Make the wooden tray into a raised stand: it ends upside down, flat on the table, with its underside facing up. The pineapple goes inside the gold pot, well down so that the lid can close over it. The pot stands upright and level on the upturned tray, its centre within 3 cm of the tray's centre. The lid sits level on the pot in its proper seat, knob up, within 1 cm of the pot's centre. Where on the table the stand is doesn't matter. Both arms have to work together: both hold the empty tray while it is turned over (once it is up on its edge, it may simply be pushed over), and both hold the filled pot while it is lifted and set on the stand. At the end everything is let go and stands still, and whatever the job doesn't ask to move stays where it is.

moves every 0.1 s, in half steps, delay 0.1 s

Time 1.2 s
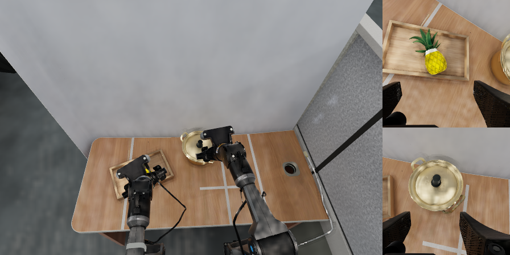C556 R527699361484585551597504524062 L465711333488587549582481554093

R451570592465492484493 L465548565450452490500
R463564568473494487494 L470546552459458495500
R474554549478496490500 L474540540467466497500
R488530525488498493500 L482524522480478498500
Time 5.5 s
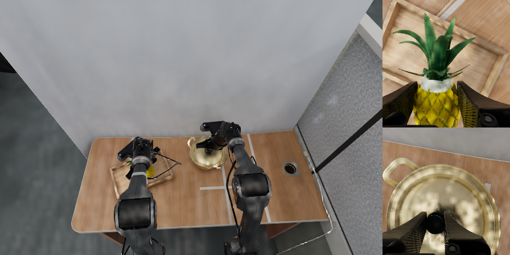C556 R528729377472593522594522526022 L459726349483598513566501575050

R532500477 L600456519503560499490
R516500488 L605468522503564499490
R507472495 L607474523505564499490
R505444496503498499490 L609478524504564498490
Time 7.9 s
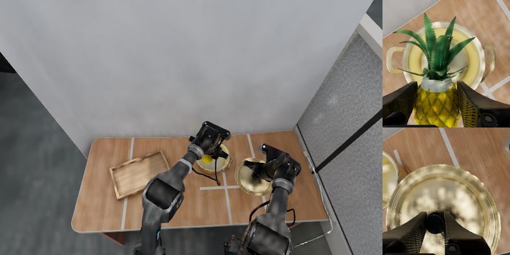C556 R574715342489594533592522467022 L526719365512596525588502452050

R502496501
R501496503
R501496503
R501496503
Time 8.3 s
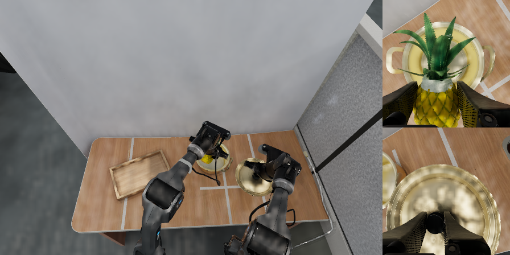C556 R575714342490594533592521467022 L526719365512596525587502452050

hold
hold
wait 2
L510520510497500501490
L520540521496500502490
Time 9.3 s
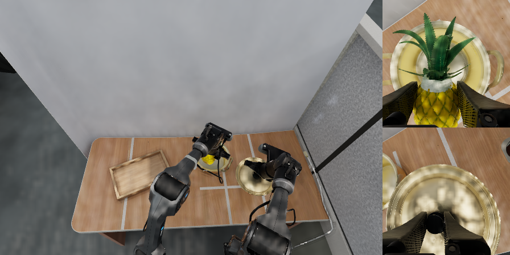C556 R575714342491594534592521467022 L529729368509598520587502451050

L505584507493498505490
L503576506494498503490
L501552503
L499532502
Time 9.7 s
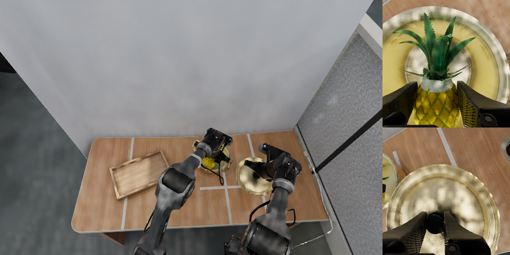C556 R575714342491594534592521467022 L531741368506599515587502450050

L497518501500498500518
L496514502500498500518
L494486499504498498512
L493458496506498497500
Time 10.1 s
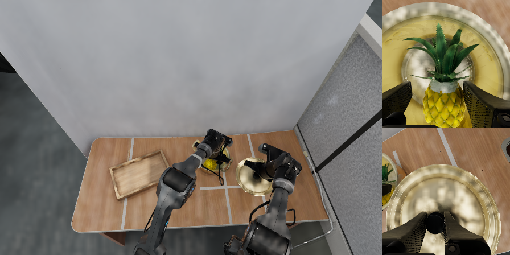C556 R575714342491594534592521467022 L531742368506599515587502450067

L491416492511498493500
L489386491517496491500
L447400476512492495500
L408428463504488500500
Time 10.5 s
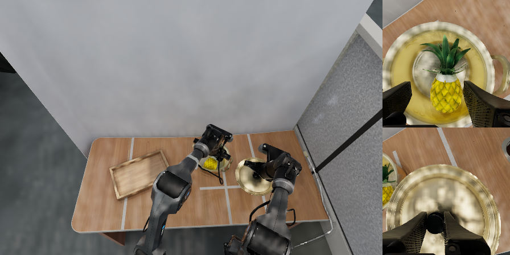C556 R575714342491594533592521467022 L530729368511597523587502451067

L368474453494482506494
L344504453490476510494
L339520450486472508493
L339522450486470508500
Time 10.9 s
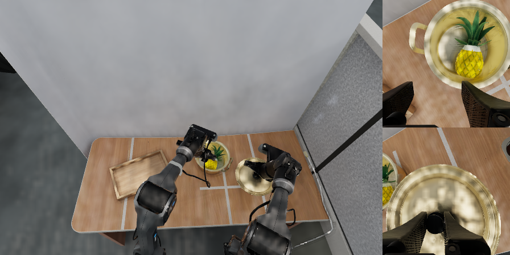C556 R575714342491594533592521467022 L510723361506597522592503461061

L343520452488468505495
L344520453489466503500
L346520454489462503494
L346520454489460503500
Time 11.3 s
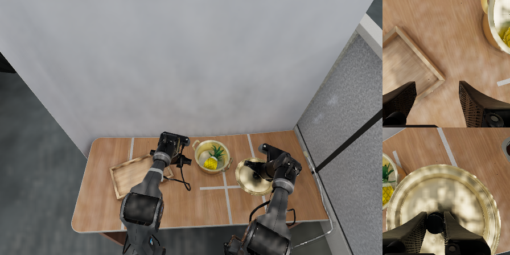C556 R575714342491594533592521467022 L484726353500599515598503479054

L346520454490456501495
L345520452491454499500
L346520450489452498494
L346522450490452497500
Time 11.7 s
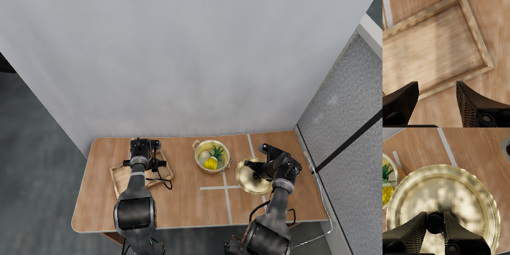C556 R575714342491594533592521467022 L458728346496599509600504505048

L349524449489454496495
L354526450488454493500
L381520461491464495500
L408516467491472495500
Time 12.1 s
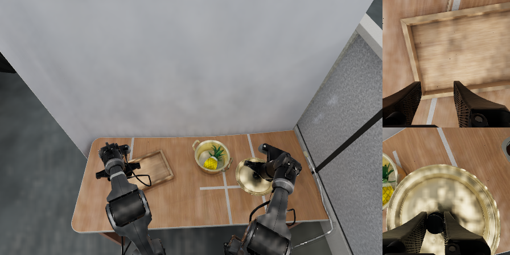C556 R575714342491594533592521467022 L433731338495600504595503532042

L449510480495484497500
L478506490496494495500
L495504493
L500504496
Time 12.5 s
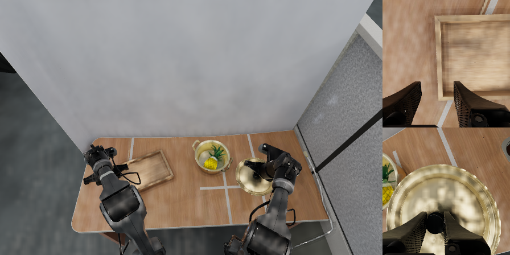C556 R575714342491594533592521467022 L425732336496600502591503541042

L500504496
L500504496
L500504496
hold
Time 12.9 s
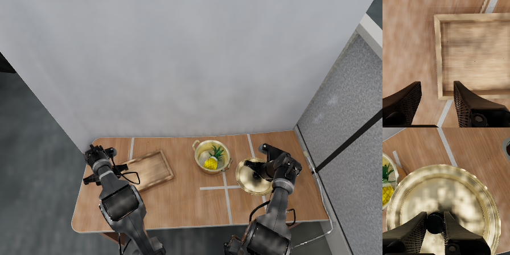C556 R575714342491594533592521467022 L425732336497600501591502540042

hold
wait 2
R484498523502492501490 L493514517
R468496546502484501490 L484526532
R444496572501474503490 L474542552498498499500
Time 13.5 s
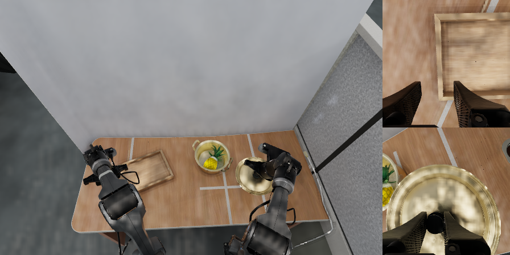C556 R574714343490594534593521468022 L424734336498600500591502541042

R426498587500468504490 L471550566
R412502588500466504490 L474554564498498499500
R405504584501466505490 L479556555
R396506576500466507490 L486550540
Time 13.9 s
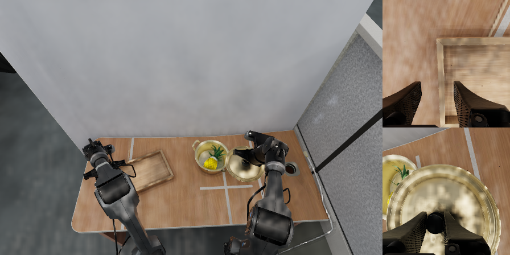C556 R563713357484594531597522486022 L419742344500600497591501541042

R392506571500466507490 L488544532
R385510563499468506490 L493528524
R382512556499468506490 L496512519
R394528543499474506490 L499502513504498505490
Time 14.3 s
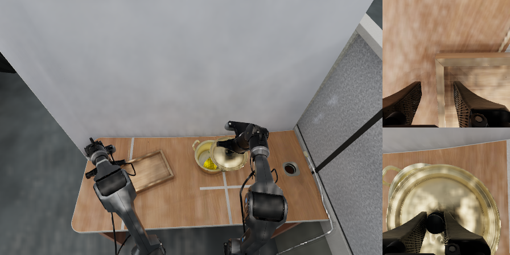C556 R546715369476593528597523505022 L418749347501600496591501541042

R407542532499478506490 L499500513505498503490
R442558520500488504490 L500500512505498503485
R470564515502494504490 L498500511502500504489
R488556509 L499500509502500504472
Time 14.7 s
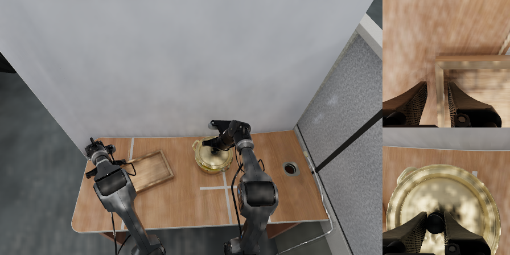C556 R533722374472593522596525516022 L418750348500600497591501542025

R495548504 L500500504502500501477
R495530504 L499502502502500501492
R495516504 L497502501500500500492
R495508504503502502524 L497500501500500500492
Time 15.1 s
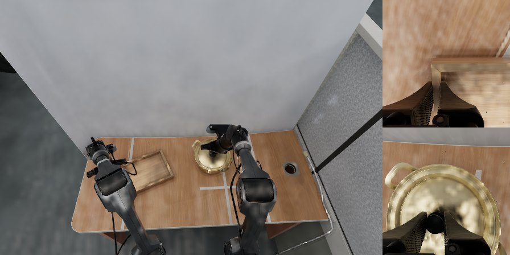C556 R532729374471593522595525517022 L418750349500600498591501542008

R496506502502502501524
R497506501501502503516
R497506501
R497506501
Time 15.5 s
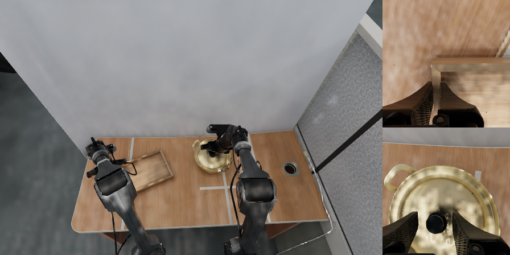C556 R532729374471593523595525517044 L418750349500600498591501542008

R496504500
R498504499
hold
hold
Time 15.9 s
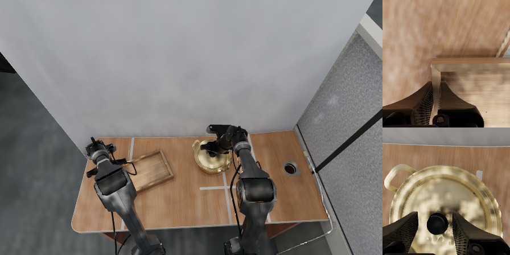C556 R532729374471593523595526516044 L418750349500600498591501542008

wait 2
R500478500 L513498494
R500454500 L524496486500498500492
R474440489497492494500 L540496475500496500492
R446434478495486488500 L554498467500494500492
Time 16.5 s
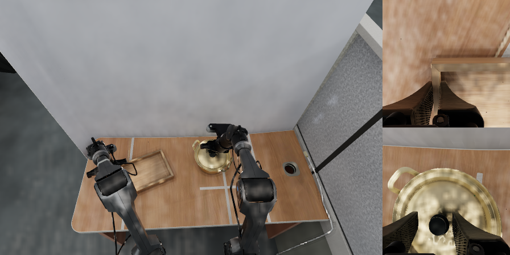C556 R531727375470592524595527517044 L419750349500600498591501542008

R410460459495476476500 L553500468500494500492
R387488448494470471500 L546502473
R377506445498468468500 L529500482
R380514448500470468500 L517500487
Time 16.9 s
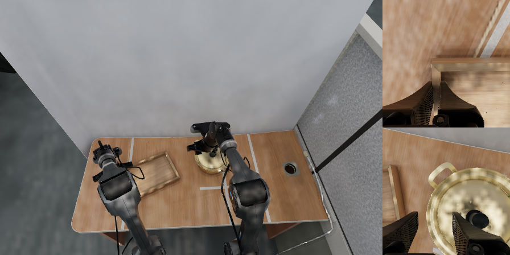C556 R515722369477596517594517529044 L426750345499600499590501544008

R390528455499476469500 L510500490
R400538461499482474500 L508500491
R428540469498492480500 L508500491
R449538480495498485500 L508498491
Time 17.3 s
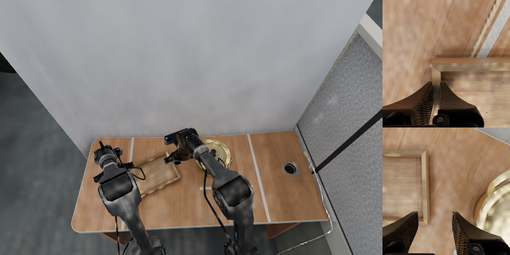C556 R495728361488598514590504544044 L427750345499600499589501545008

R479520492496502491500 L507500492
R496506500499502495500 L506500494
R505496503 L502500497
R507492504 L502500497
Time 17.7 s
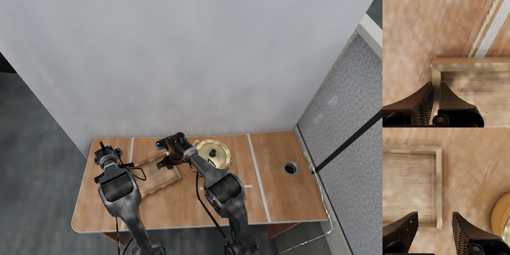C556 R490732359492599512589502545044 L427750344499600499589501545008

R508492502
R506494501
R505494503
R503496502
hold
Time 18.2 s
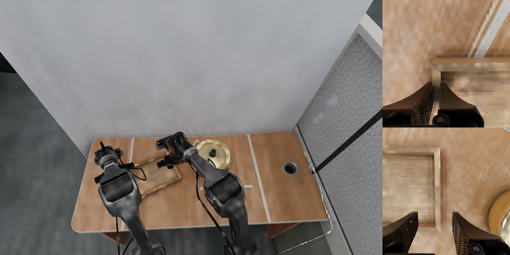C556 R490732359493599512590501544044 L428750344499600499589501545008

hold
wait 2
R490514517
R481528537502502501500
R470544556
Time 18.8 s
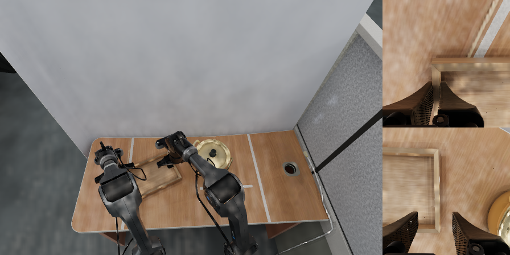C556 R490732361493599512590501544044 L428750344499600499589501545008

R465554568503502502500
R467558569502502501500
R471560562
R480554546498500499500
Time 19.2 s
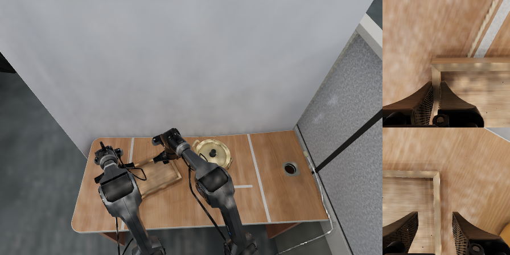C556 R484741370494599512590501544044 L428750344499600499589501545008

R488548532495500497500
R497530517495500497495
R502514508497500498495
R503504502498500499490
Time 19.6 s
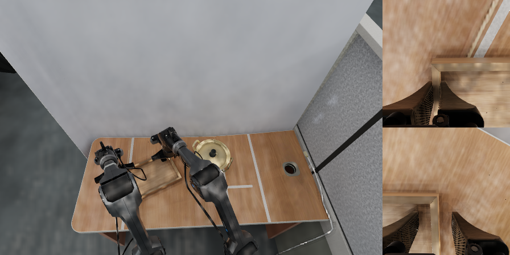C556 R482749375495599511590500543041 L428750344499600499589501545008

R502502504500500500493
R503502502500500500486
R503502502500500500489
R503502502500500500472
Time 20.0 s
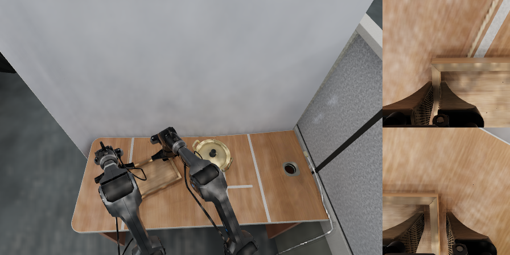C556 R482749375495599511590500543026 L428750344499600499589501545008

R502504501500500500477
R500490500507500504491 L500486500507498504508
R502476501516504509492 L497472501516498509500
R494448506530504515493 L494446503520498509500
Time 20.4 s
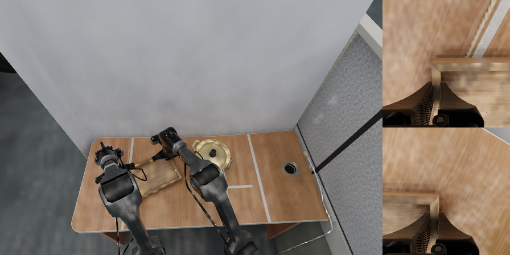C556 R482749374495599511589500546009 L428749343499600500589501545008

R485422517541504521493 L486422513523498511500
R475412527549502524493 L478412517520498509500
R469412533552500526493 L474414517515496506500
R463424539551496527493 L470424520510494503500
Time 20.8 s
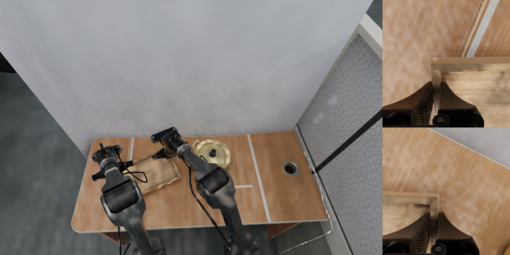C556 R481739376486595529590500544009 L427739345493599510590502544008

R460430541548494528493 L469430521508494502500
R459436543546492532493 L467438520508494502500
R457438542545488533493 L466442519508492502500
R454440543544486535493 L465446521508492502500
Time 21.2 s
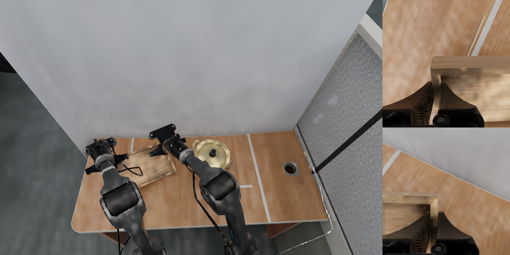C556 R476730381472583549589503546009 L422730349490598514589502545009

R454438543544484535493 L463450525508492502500
R457438542546486532493 L462456526510492503500
R456436539549488531493 L461462528511492504500
R458436536553492528493 L458468529523490511500
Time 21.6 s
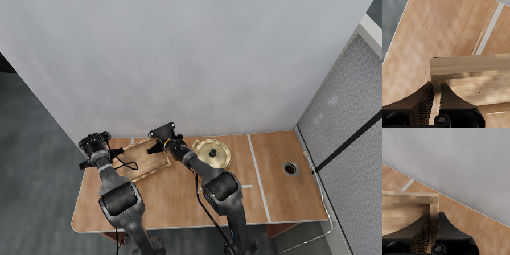C556 R470725387456566561585508553009 L419722352489598516588502547010

R458440533555494529492 L458472529534490517500
R463444527554500527492 L459474527542492522500
R470446524554506527492 L461472524547492527500
R478452515552510526509 L467472518547492530490
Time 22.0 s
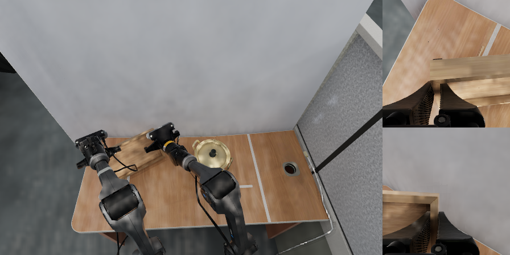C556 R464720392447543574582504557009 L415721355481594530587501550010

R485458510548514525500 L474474513546492532490
R496464500531510518500 L482476503544490535491
R502470492517506510500 L490478497542490536491
R512474479505502503500 L498478487544490535491
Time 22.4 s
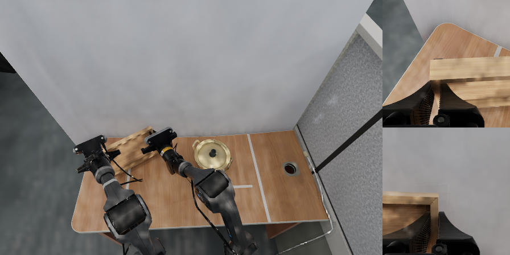C556 R462718392447523582584501554009 L412720355466581548584503555009

R520474470502500501500 L506478482546492536491
R525474461498500499500 L508474479549496535492
R527476458497500498500 L509474477550500534492
R525486461496502500500 L509482480550506529492
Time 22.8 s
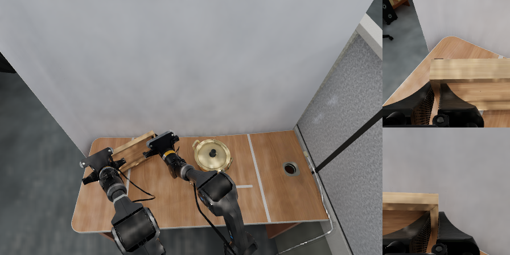C556 R465719387447527581584501554009 L415721350452563561581504559008

R524496463498502499500 L510490483549512524492
R522508466 L509498484547512523492
R524520470500504500500 L513504486544512523492
R522520478504506505500 L513502489538508522492
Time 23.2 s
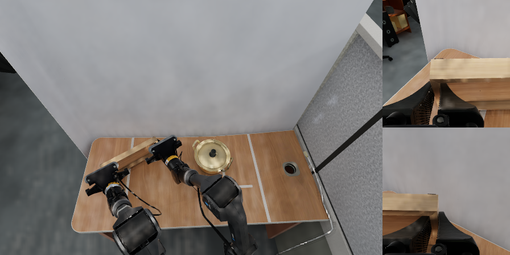C556 R468719380447529580583500555009 L417723345449542575582500557008

R523522481506506506500 L512498488532506521492
R516516488505506507500 L508496493521504512492
R510510494501504505500 L503494499514502508492
R507508500 L501492503507500504492
